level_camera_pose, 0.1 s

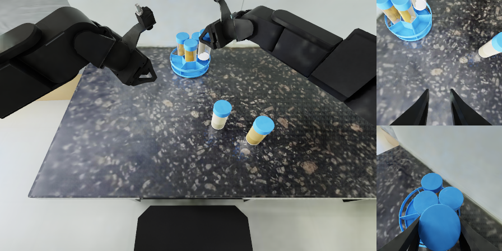R 61 329 530, -61 55 56, 69 3 72, 47. L -98 296 319, 43 82 37, 65 -1 -76, 29. Base. Camera 458, 0 87 50, 100 0 0
R515582382439555556569503572047 L476574330543582537565499424029 B500500500

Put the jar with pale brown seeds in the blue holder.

R515583382439556556569503572003 L475574330543582537565500424030
